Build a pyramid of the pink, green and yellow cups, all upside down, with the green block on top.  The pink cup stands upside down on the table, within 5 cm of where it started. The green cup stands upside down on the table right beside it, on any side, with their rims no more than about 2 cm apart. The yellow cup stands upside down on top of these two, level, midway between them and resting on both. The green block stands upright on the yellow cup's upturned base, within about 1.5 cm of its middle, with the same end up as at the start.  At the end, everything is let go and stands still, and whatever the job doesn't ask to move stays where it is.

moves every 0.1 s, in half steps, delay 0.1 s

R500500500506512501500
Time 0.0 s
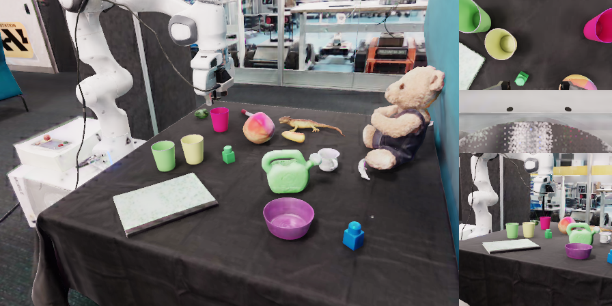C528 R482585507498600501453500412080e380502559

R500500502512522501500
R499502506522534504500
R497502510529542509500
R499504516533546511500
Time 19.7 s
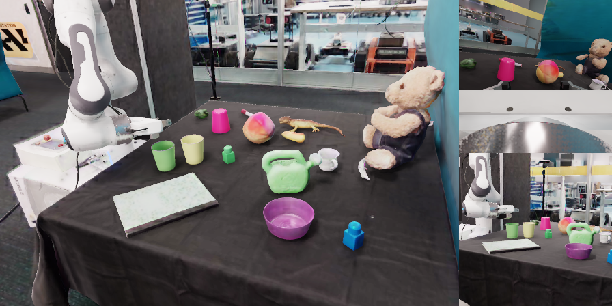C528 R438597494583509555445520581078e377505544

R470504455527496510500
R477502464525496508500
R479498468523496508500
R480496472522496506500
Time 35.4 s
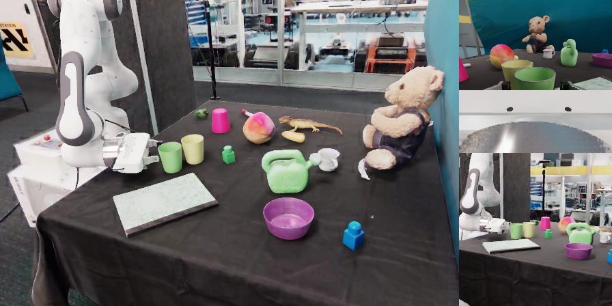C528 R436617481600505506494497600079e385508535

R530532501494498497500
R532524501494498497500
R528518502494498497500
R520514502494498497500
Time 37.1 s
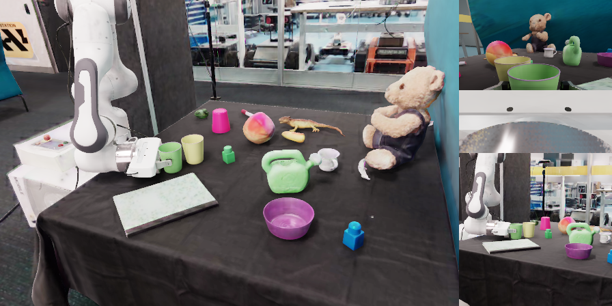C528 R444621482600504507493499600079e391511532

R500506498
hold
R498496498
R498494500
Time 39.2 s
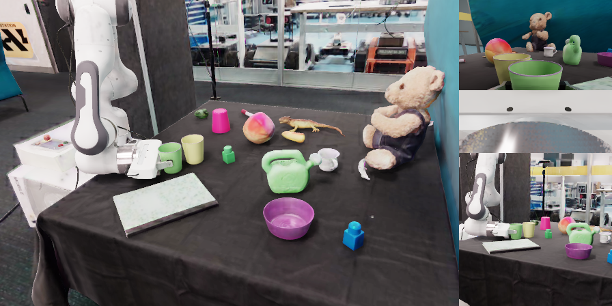C528 R445621481600504507493500600068e392512531

hold
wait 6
R498494504
R497486506502498500500
R498472504
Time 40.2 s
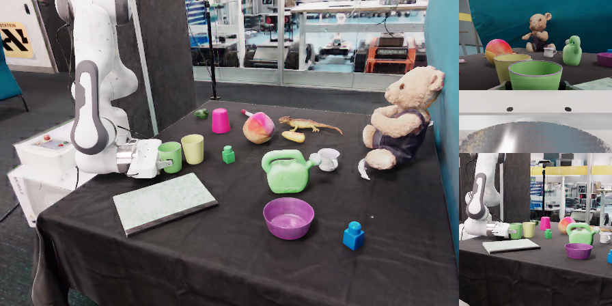C528 R445621482600503507493500600068e391511532

R498462502
R496450500
R496442498
R496434498
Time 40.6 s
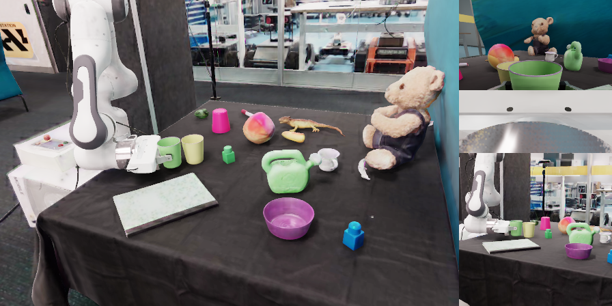C528 R445615482600502508492501600068e387508536

R498432500
R498434502
R498436502
R498456502506502503500
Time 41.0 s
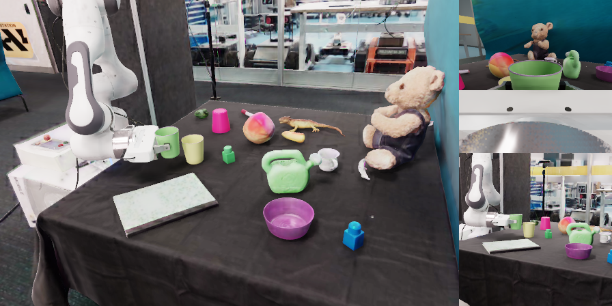C528 R444605482600502508492502600068e379505543

R498474502506502503500
R498492502506502505500
R498502500506502505500
R498504498506500505500
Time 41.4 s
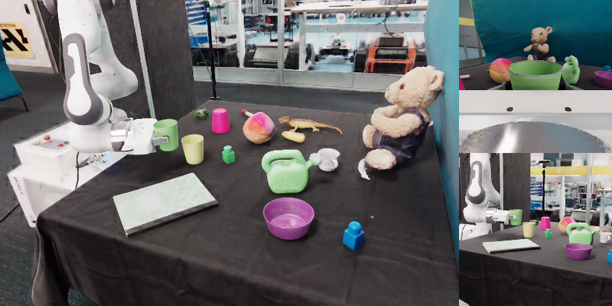C528 R444602482600502507493502600068e375504547

R500504496506500505500
R500502496
R502500496
R502500496
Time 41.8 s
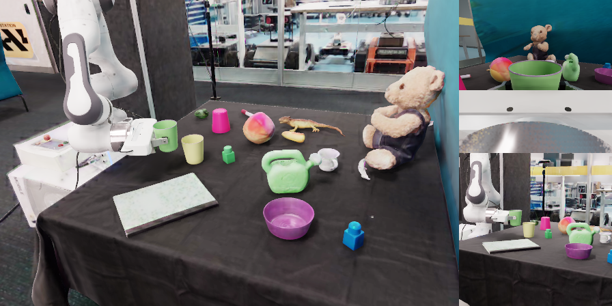C528 R444602482600503507493499600068e375504548

R504500498
hold
hold
hold
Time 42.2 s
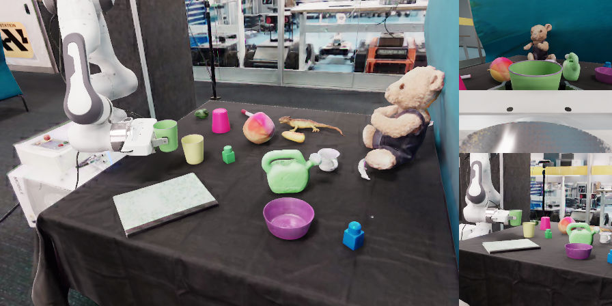C528 R444602482600504507493499600068e375503548

hold
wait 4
R504476524500486502500
R508448551498472504500
R512436573498464504500
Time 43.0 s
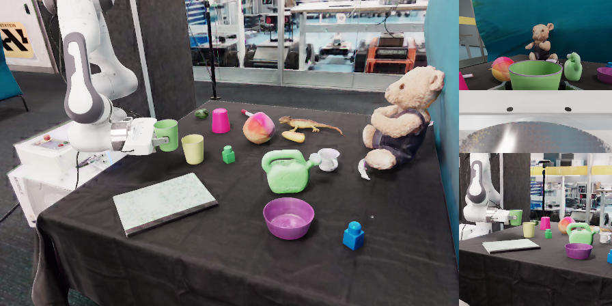C528 R445601485599505513487499599068e373503550

R512434587498464504500
R513446585498470502500
R508466565455478488500
R502484542412486472500
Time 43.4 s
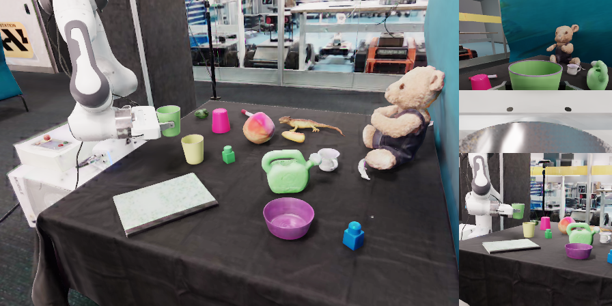C528 R447592494595507530470504595068e367502556

R500496526379488461500
R498504520363490454500
R498504518358490451500
R499504516354490449500
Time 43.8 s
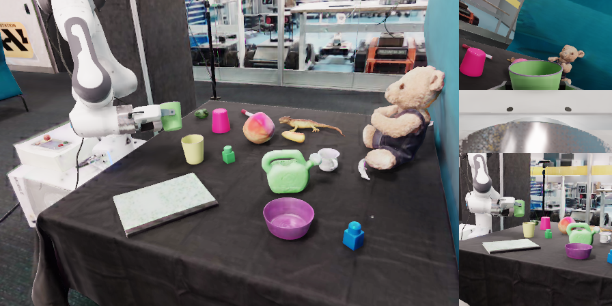C528 R447591496595508531471563572068e365502558

R499502514352490449500
R499502512352490447500
R497502512350488447500
R497500512350488447500
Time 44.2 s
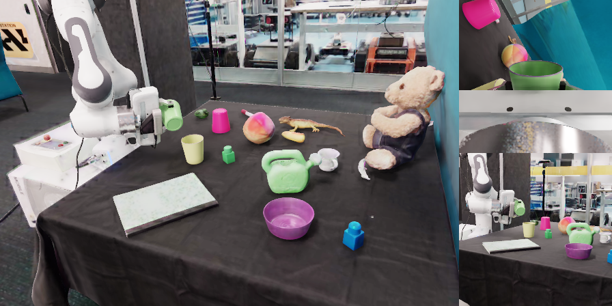C528 R447592496595508531489599508068e365502558

R497500512350488445500
R497500512350486445500
R497498512350486445500
R499498510348486445500
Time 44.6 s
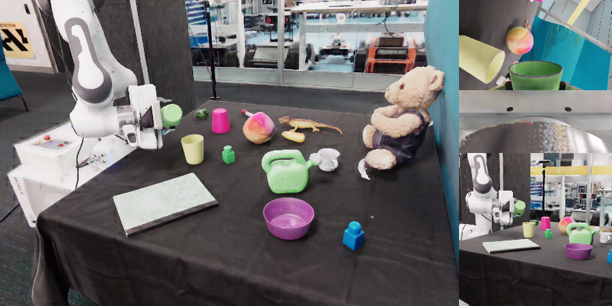C528 R447592497595509531512578439068e364502558

R504494541389478456500
R510490569428468470500
R512486587458466480500
R515492600469464483500
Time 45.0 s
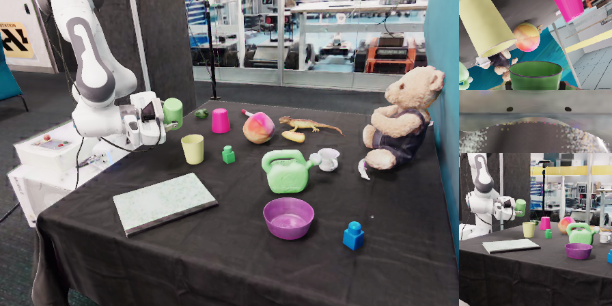C528 R448592502592510539531542415068e364503558

R515500608475464484500
R513506604479466484500
R515514604479466482500
R517518604477464482500
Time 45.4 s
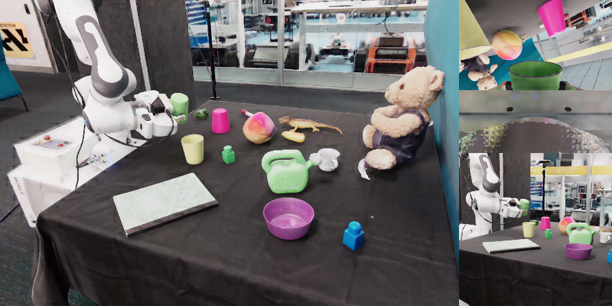C528 R450594515584512553547532418069e363503559

R516518598479466482500
R518522598480466480500
R518528598480466478500
R518532596482466478500
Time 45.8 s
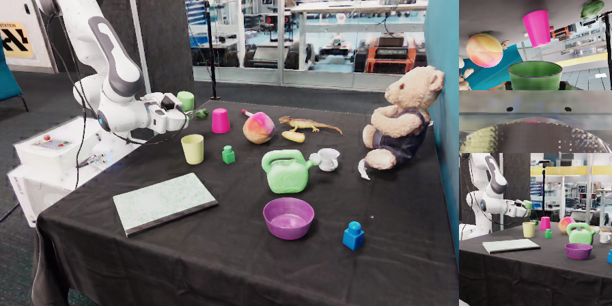C528 R454597528575514564561522424069e365502559

R520538596484468479500
R520544596484468479500
R522546594486470477500
R518536570490480481500
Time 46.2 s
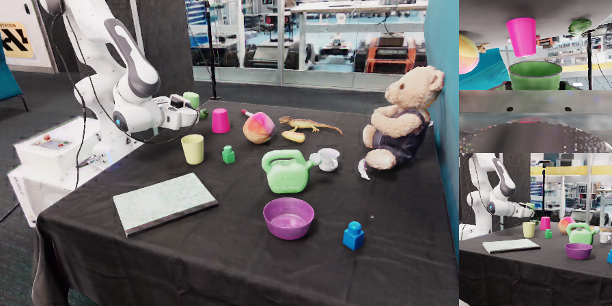C528 R456602542564516575574511434069e369502557

R522540566494484481500
R524546566494488481500
R528552571494490481500
R523546558495492486500
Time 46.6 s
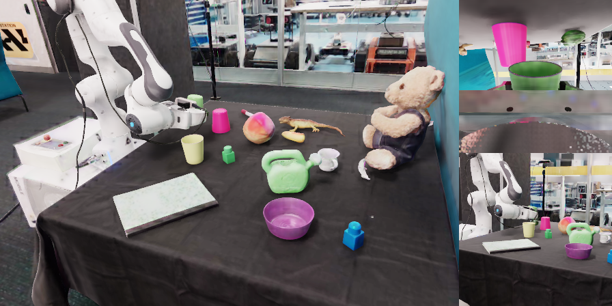C528 R459608551559515580580505440069e376503555

R518548546497496488500
R515548533497500490500
R512538521499502492500
R511536515499502492500
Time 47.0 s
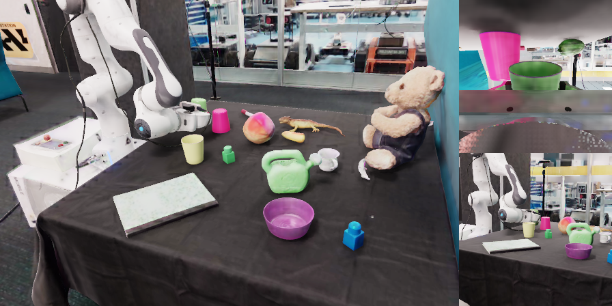C528 R461614557557515581582504442069e383503553

R511536511499502492500
R511534507499502492500
R511532507499502492500
R512528505499502490500
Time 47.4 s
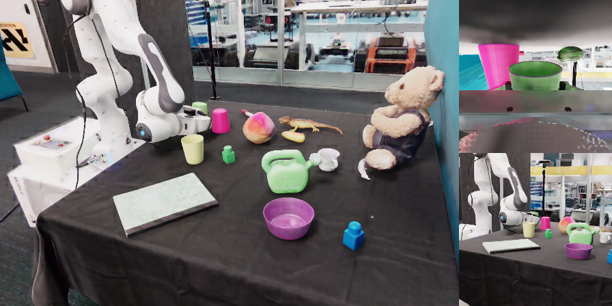C528 R461618557557515581581504442069e388504551

R510526505499502490500
R509522507499502490500
R509520507501502490500
R509520507501500490500
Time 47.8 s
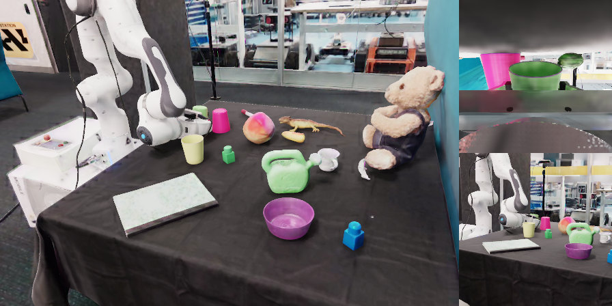C528 R461621557557516581581504442069e392505550

R509518507501500490500
R511512509501502490500
R509508509501502488500
R509504509501502488500
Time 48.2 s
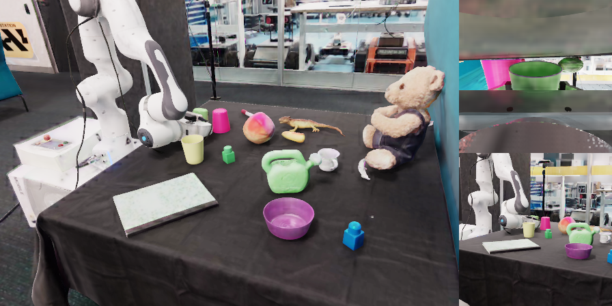C528 R461623557557517581581504442069e394506549

R509502509503502488500
R509500509503502490500
R509500509503502490500
R505500506501500490500
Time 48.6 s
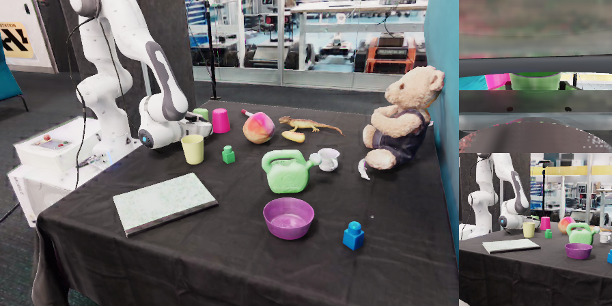C528 R462623558557516580581502442069e395507549

R504500502501500494500
hold
hold
hold
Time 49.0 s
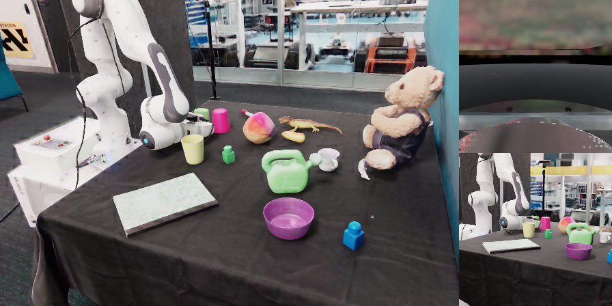C528 R462624558557514581581500442069e396507548

hold
hold
hold
hold
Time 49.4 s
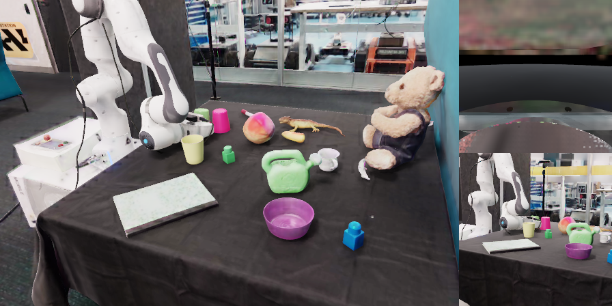C528 R462624558558514580581500441069e397507548

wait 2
R496504500
R496510498
R494512497
R494514495
R492514495
R494512495
R494512495
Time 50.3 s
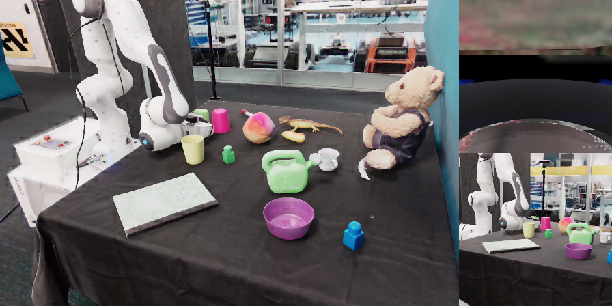C528 R462624557558513580581500441069e397507548

R494512495
R496512496
R496512496
R496512496
R496512498
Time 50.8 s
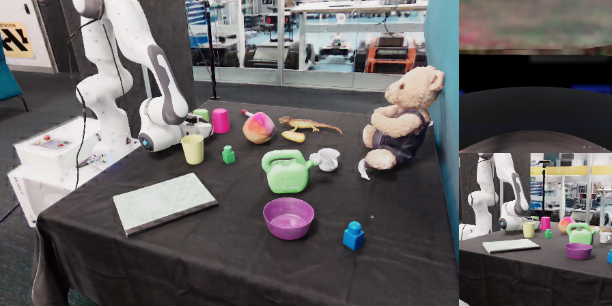C528 R462625557559513580581500441069e398508547

R496508498
R496506500
R498504502
R498504502
